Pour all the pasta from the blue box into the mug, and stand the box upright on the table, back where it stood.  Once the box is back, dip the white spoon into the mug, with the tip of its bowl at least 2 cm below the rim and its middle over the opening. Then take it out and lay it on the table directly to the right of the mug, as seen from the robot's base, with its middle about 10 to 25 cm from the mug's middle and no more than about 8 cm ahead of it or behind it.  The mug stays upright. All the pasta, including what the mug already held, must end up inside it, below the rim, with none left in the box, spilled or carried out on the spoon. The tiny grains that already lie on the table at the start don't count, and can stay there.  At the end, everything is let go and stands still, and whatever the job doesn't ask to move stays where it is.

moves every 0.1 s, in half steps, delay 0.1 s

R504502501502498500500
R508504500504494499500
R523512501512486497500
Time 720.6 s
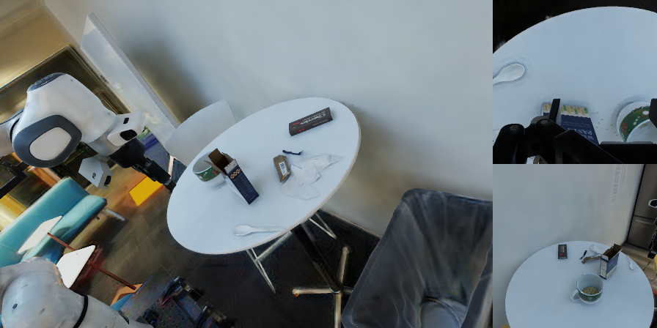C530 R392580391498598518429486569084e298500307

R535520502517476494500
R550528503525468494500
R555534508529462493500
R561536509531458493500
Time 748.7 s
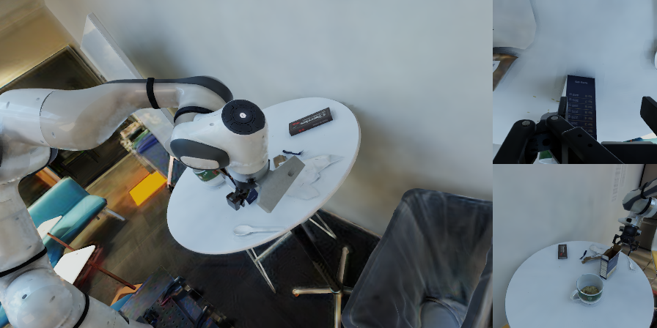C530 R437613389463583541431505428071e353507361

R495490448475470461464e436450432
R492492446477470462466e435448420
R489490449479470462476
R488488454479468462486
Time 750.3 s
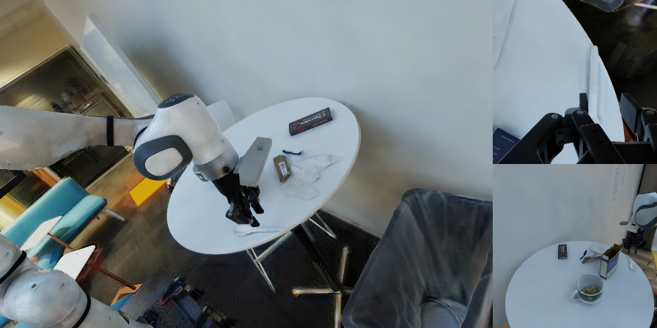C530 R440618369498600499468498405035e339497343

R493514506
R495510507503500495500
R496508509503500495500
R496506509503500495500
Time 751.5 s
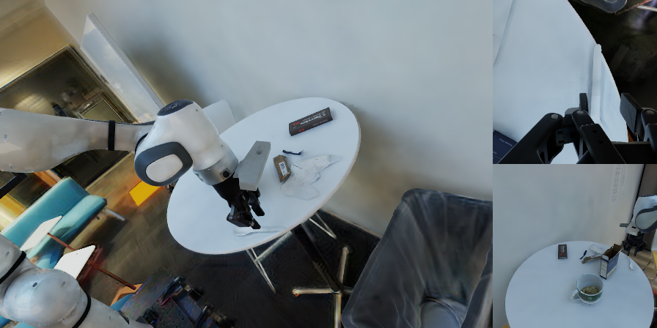C530 R439620370500600500468500405035e339497343

R498496500
hold
hold
hold
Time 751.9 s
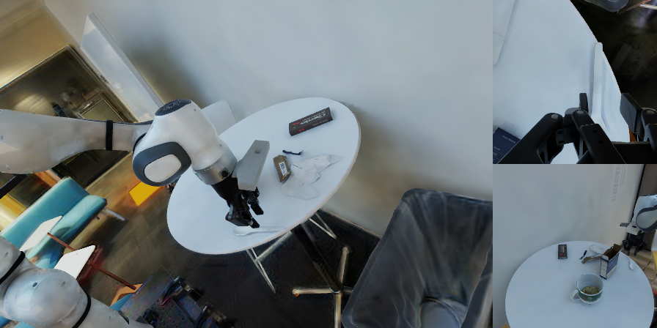C530 R439619370500600501467501405035e338496342

hold
hold
R502516500
R502530500
R504532499
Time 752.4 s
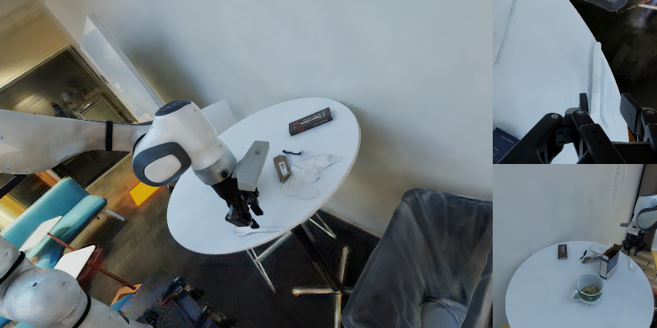C530 R438620370500600500467500406035e338496343

R506538501
R511540502
R511538502
R513534501
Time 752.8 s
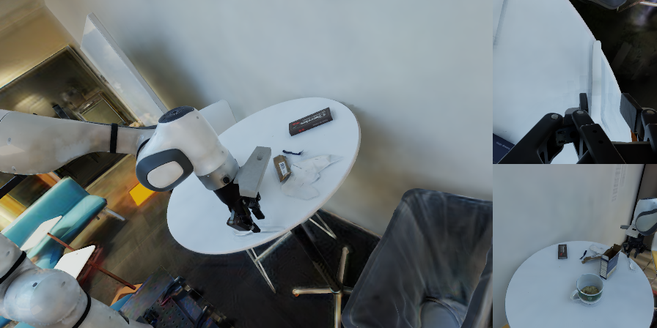C530 R438624370500600501466500406035e339497345

R513532501
R513532501
R511530502
R511528502e519510522
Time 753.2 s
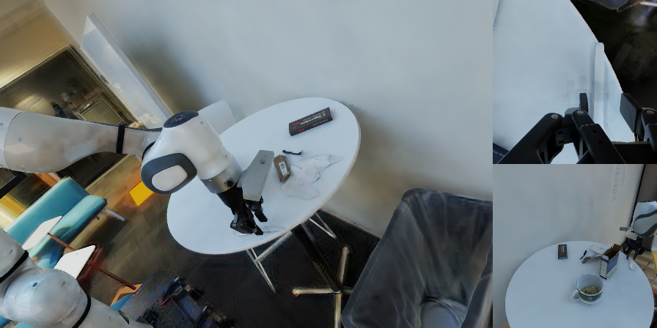C530 R438627370500600500466500406035e340498348

R510526500e518510518
R512522497
R511518495
R510516498500496500465
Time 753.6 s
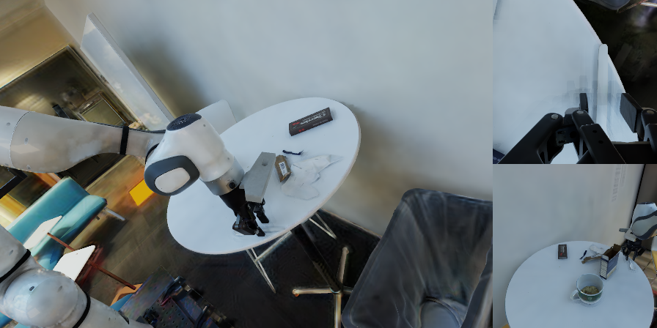C530 R438628370500600500466500406035e341498349

R508516498500496500465
R508514498500496500468
R508514498500496500477
R506510499500498500487
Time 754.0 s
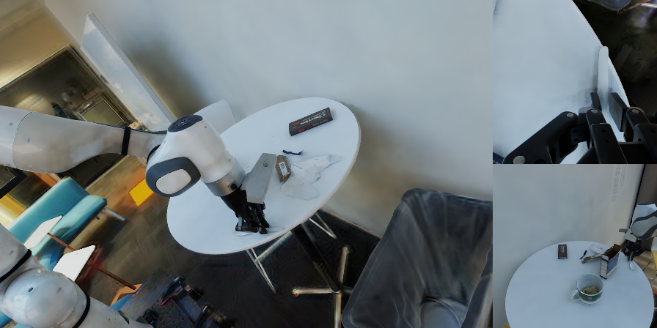C530 R439630370500600500467500406009e342499350

R506506499500498500491
R506504499498500500491
R506502499498500500491
R504502499
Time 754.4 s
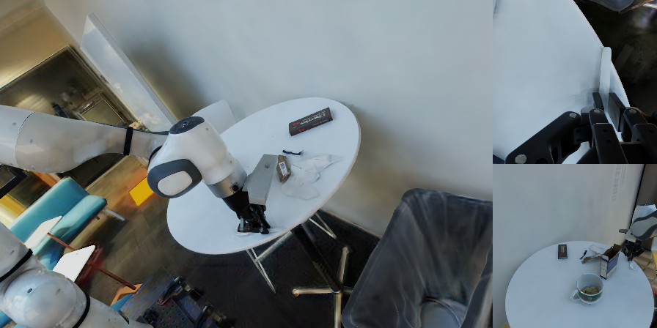C530 R439630370500600501468501405009e342499350

hold
hold
hold
hold
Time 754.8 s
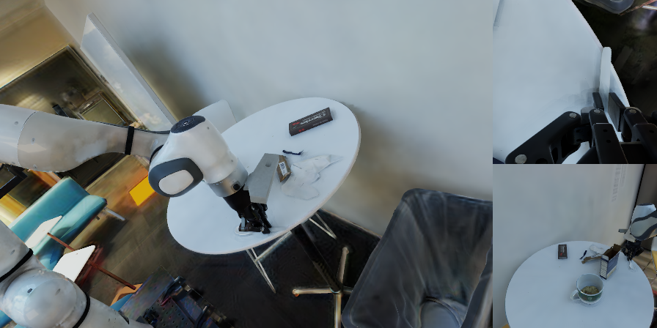C530 R440630370500600500468500405009e342499350

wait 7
R496492499
R496482499
R495454503500500500491
R492424508500500498491
R480388523498500492491
R466362538499500488491
R449346554502500481491
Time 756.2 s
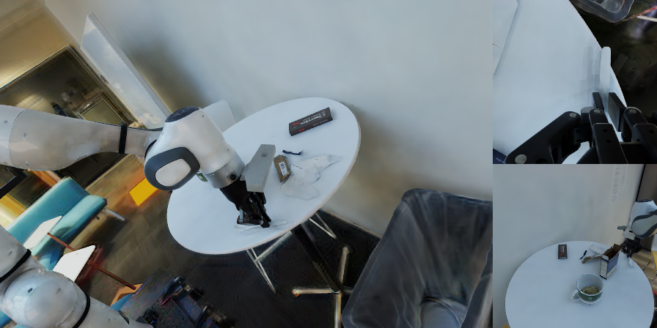C530 R442623371505600496470498405009e340498346

R439342565503498477491
R429346567504498472491
R425354566502498471491
R425360560499498469491
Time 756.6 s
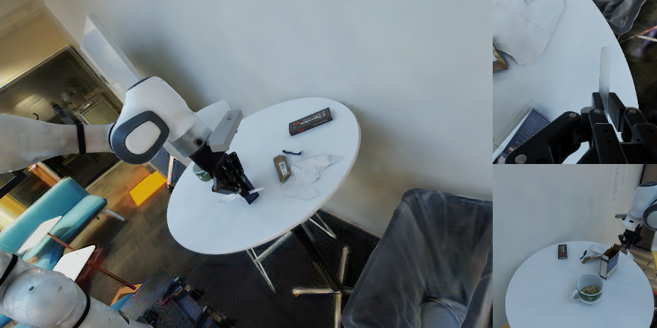C530 R438602383518598495474500403009e331495330

R430364554497498468491
R438390551497500468491
R443414549497500470491
R453440537496502474491
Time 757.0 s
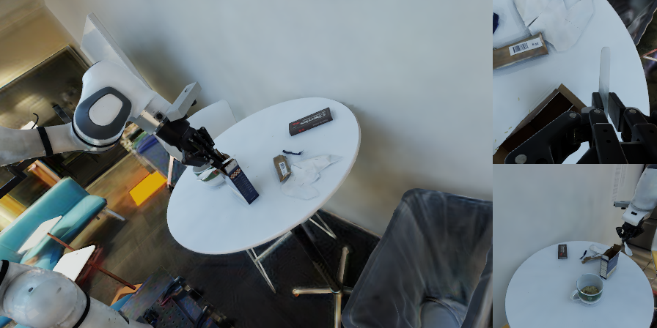C530 R429582398536593495480503402009e322494321

R458466540496502474491
R461480548496504474491
R461488556496504472491
R463494566498502472491
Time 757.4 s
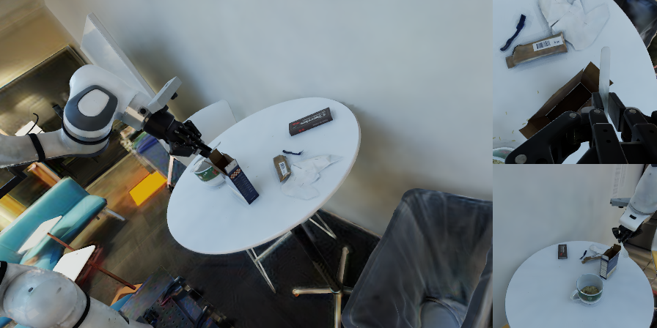C530 R424579406545589493482502402009e320494321

R467498571498502472491
R470500576500500471491
R482498557501502477491
R485496561503502475491
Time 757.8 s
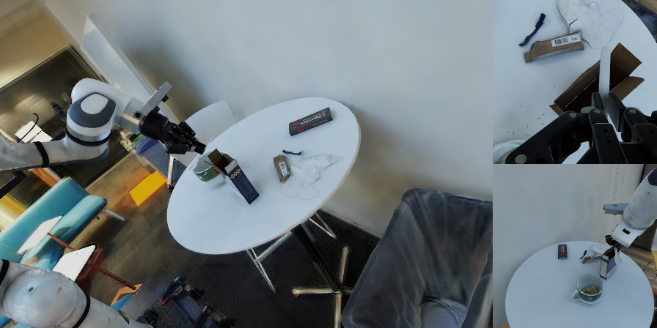C530 R417581417555583491485500401009e320494326

R486492567502502473491
R481488580502500471491
R488484564503500477491
R488484568503502475491
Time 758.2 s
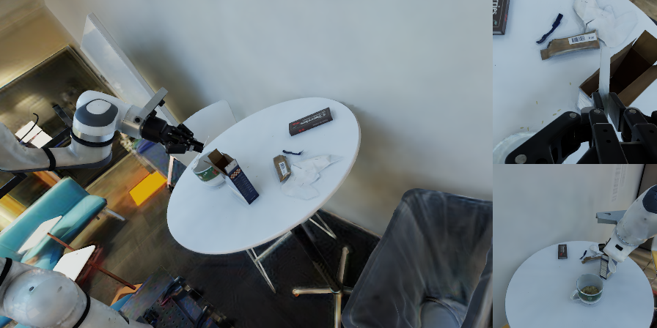C530 R412584427563578491487499401009e320493332

R489480570502502473491
R486480575501502469491
R489478562502504473491
R494476555503506475491
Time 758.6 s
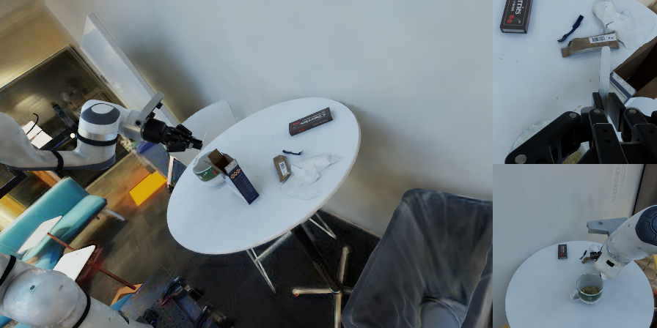C530 R407586439570571493491499400009e322494341

R500472545503506477491
R501468541503506477491
R502466536503506479491
R503466530504506481491
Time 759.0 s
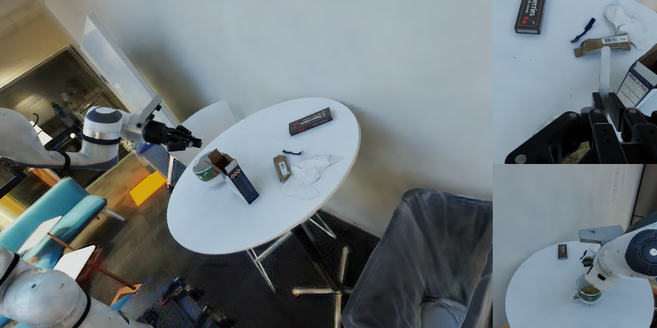C530 R405587445574567493492498400009e323494346

R504464526504506481491
R508462517504506483491
R507462515507506484491
R507462515507506484491
